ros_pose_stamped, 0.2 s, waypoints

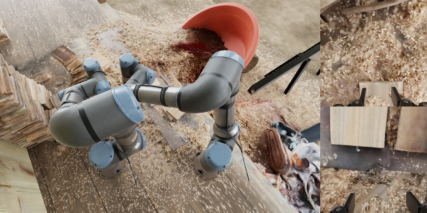R 412 180 55, -2 3 -100, -78 -63 0, 78. L 383 328 52, -1 -4 -100, 99 -10 0, 42. Camera -181 16 984, 48 -2 -88, 1 -100 2
right_pose: {position: {x: 0.4119, y: 0.1804, z: 0.0546}, orientation: {x: -0.903, y: 0.430, z: 0.015, w: 0.010}}
right_gripper: {position: 0.0779}
left_pose: {position: {x: 0.3828, y: 0.3281, z: 0.0524}, orientation: {x: 0.743, y: 0.669, z: -0.014, w: 0.011}}
left_gripper: {position: 0.0421}

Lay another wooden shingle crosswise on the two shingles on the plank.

right_pose: {position: {x: 0.4120, y: 0.1783, z: 0.0372}, orientation: {x: -0.903, y: 0.430, z: 0.015, w: 0.009}}
right_gripper: {position: 0.0781}
left_pose: {position: {x: 0.3830, y: 0.3400, z: 0.0350}, orientation: {x: 0.743, y: 0.669, z: -0.014, w: 0.011}}
left_gripper: {position: 0.0423}
